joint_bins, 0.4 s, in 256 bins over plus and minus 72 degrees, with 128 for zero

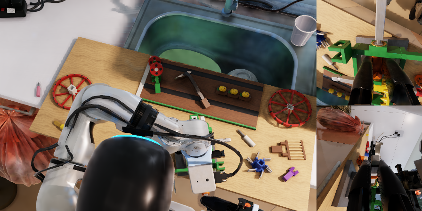R joints 38 -66 -7 -19 -82 -57 -53, 100 -126 89, 23 96 -15, -3 16 99, 9. L joints -111 15 -88 -11 -20 30 -62, 188 -102 93, 7 -17 -98, -26 95 -19, 15. Camera -90 -50 860, 47 8 -88, 16 -99 0

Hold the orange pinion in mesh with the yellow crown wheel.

128 127 129 128 127 127 127 0 128 128 128 128 128 127 128 0
